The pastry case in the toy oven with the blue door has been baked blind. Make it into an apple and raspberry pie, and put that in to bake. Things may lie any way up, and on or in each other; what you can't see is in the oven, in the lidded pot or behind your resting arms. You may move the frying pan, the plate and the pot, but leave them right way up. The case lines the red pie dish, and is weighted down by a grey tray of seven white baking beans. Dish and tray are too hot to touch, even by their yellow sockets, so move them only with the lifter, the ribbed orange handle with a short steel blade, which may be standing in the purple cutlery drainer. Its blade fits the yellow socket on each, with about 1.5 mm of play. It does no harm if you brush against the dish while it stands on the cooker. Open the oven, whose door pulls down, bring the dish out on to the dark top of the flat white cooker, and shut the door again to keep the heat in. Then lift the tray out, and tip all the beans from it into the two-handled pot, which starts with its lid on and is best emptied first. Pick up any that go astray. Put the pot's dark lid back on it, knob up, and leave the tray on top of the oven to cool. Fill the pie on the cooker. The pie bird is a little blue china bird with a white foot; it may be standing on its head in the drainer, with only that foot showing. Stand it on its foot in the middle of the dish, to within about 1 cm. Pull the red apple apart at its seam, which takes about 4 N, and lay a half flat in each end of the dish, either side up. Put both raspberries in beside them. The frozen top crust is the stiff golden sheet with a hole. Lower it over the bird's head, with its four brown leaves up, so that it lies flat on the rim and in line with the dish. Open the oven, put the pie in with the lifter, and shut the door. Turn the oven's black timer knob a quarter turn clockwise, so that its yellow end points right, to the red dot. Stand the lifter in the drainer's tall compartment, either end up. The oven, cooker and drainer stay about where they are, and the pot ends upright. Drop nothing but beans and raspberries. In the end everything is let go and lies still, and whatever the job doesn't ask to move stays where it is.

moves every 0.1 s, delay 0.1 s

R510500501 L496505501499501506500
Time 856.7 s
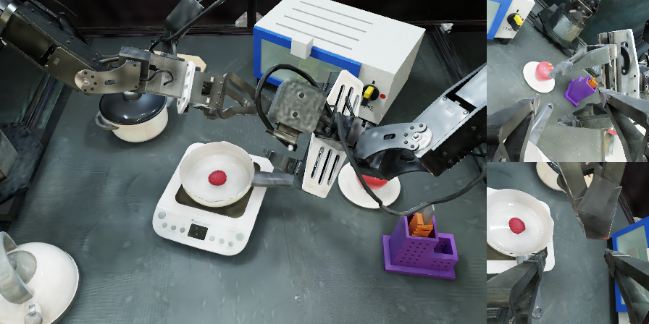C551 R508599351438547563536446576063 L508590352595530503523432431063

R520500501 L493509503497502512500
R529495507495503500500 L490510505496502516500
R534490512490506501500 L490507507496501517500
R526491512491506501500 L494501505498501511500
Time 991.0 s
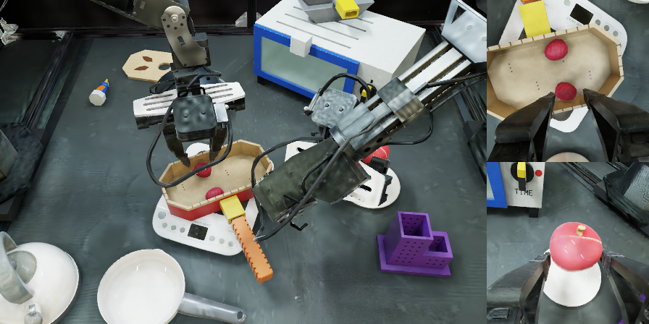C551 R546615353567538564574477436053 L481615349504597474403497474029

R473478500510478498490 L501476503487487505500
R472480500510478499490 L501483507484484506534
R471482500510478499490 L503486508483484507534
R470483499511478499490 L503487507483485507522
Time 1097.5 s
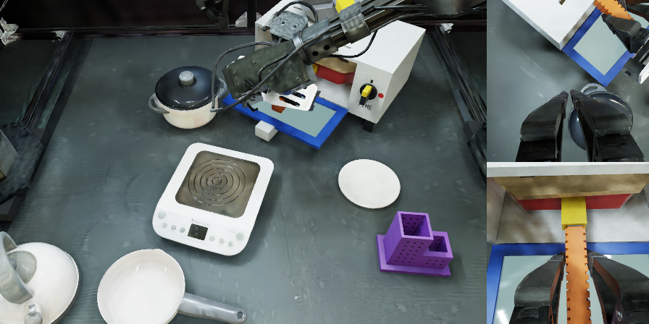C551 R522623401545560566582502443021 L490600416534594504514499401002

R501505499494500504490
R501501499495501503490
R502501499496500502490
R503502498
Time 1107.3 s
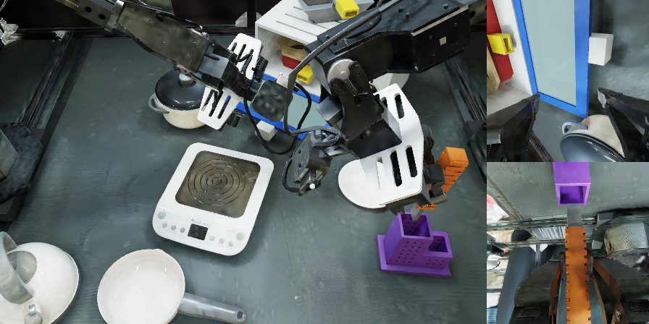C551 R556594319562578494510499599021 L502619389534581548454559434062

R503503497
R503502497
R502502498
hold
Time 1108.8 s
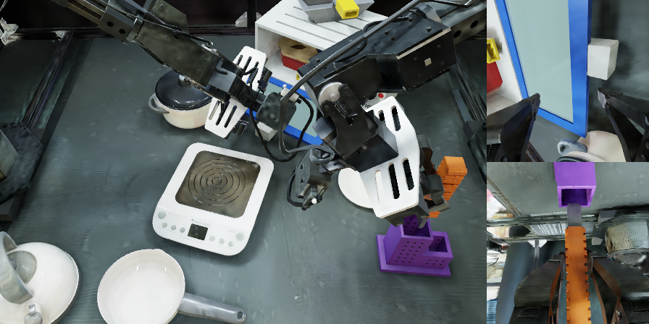C551 R558597318567574494509500600021 L504628393534581549453559434062

R499522502 L507499507
R499523503 L506496504
R499523503 L505497503
R499522503 L504489502
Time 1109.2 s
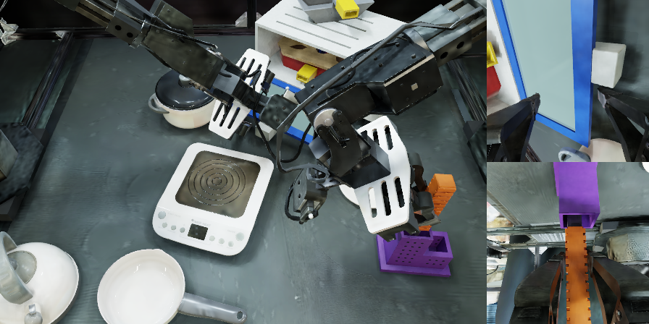C551 R557605318567574494509500600021 L505629394534580549453559435062

R498521503 L502483502502499498500
R499513503 L501476502503499497500
R499506503 L503470500503500496500
R499501503 L503469499504500496500
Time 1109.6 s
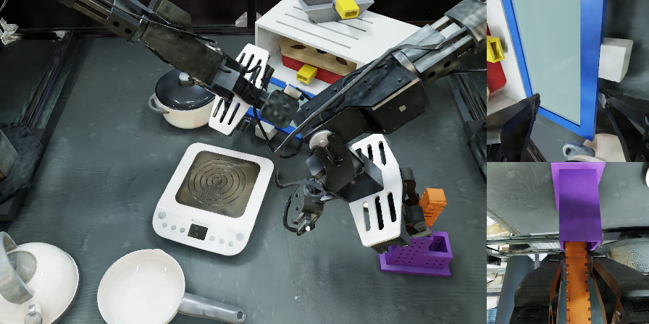C551 R557611318567574494509500600021 L505626395534579551454561435062

R499500503 L503468499504501496500
R499500503500500500518 L505462502505501494500
R499500503500500500518 L506460504505501494500
R499500502501500500515 L509455508507501493500
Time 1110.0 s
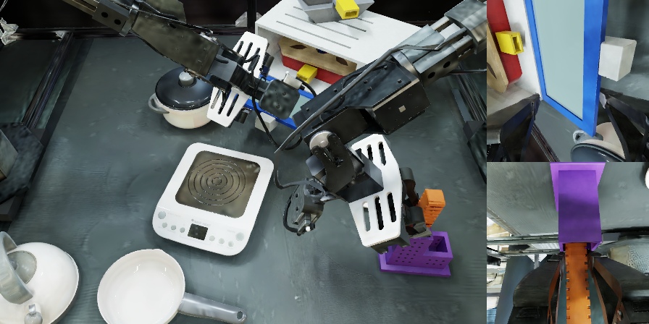C551 R557611318567574494509500600029 L505619395536577554456564437062

L512452512508501493500
L516452518508501492500
L520452523509500490500
L523456529509500490500
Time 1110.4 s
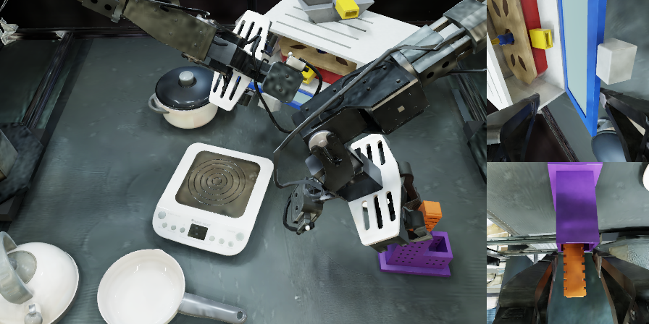C551 R557611318567574494509500600037 L508609397540571558458571443062

L524460532510500490500
R491491501 L522468531509499491500
R484484502 L519477529508499493500
R476477507500498500500 L515485523506500494500
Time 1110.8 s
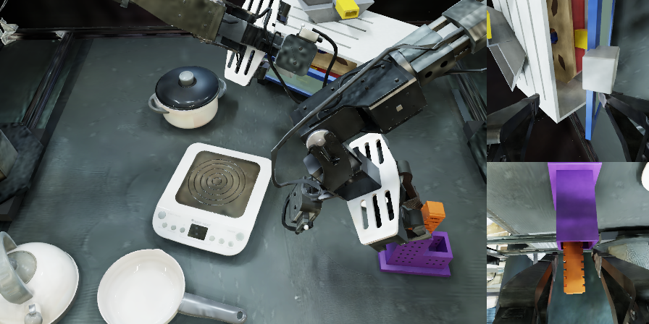C551 R556610319567574495508500600037 L514600406545561565464579450062

R471474511500495499500 L512487520505500495500
R477479510501495499500 L508490515503499496500
R484489517501489498494 L506492514502499497500
R489497523502483496494 L507492513
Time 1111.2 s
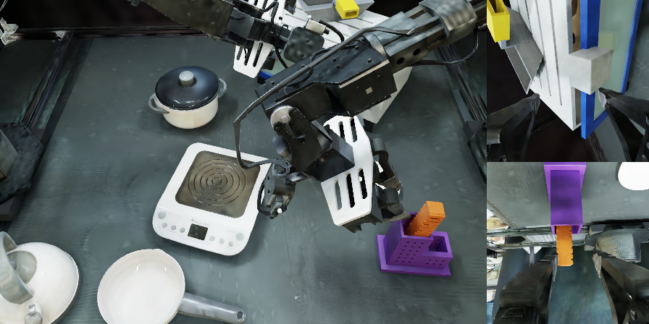C551 R548603322569573499503498600036 L518598410548557567467582454062

R494502528502480495495 L505493512
R498504530503480495500 L503493509
R502505531503479495500 L502493506
R505505531503478495500 L502493506
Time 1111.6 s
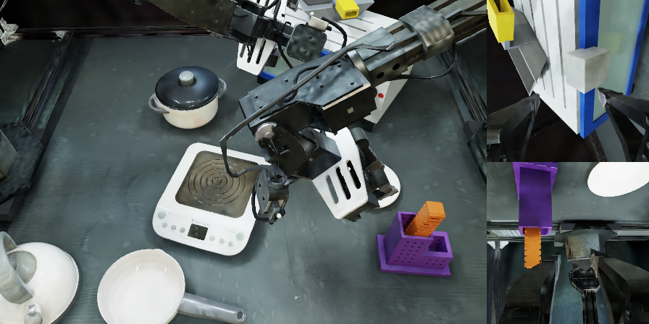C551 R546604332571568517480497598031 L519598411548556567468583454062

R508506533504478494500 L501493507
R509506534504478494500 L501493507
R508505536503477495500 L501493506
R507503538503477495500 L500495505
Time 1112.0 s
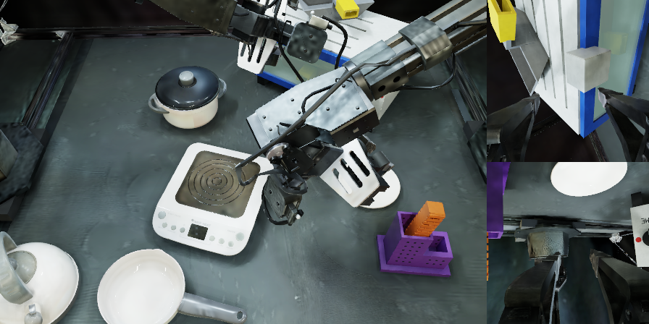C551 R548607344569562537455496589031 L519597412549556567468583454062

R504501540503478496500 L500496503
R502499542503479497500 L500496503
R501498532502485498500 L500496502
R499497530502488498500 L500496502
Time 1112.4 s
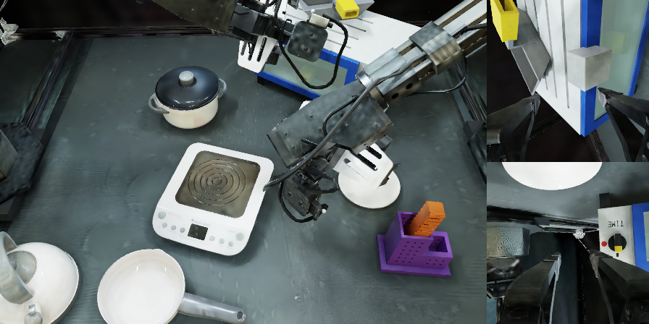C551 R549609358561556556434497575031 L519597412549556567468583454062

R498496530502489499500 L500497502
R498496529501490499500 L500497502
R498496524501491499500 L500496501
R498496519501493499500 L500497501
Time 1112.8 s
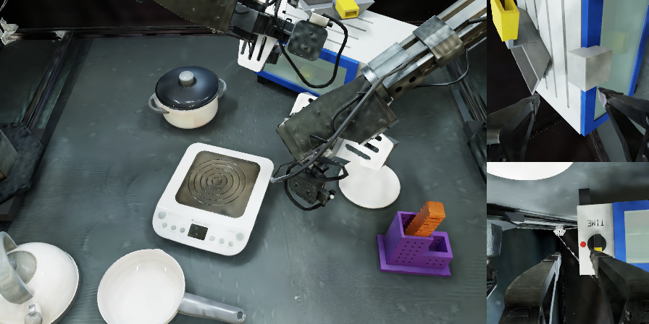C551 R548609367555553564425498566031 L519597413548556568468583454063

R498496516501494500500 L500498500
R498496514501495500500 L500498500
R499496512500496500500 L501498499
R499495510500496500500 L501498499
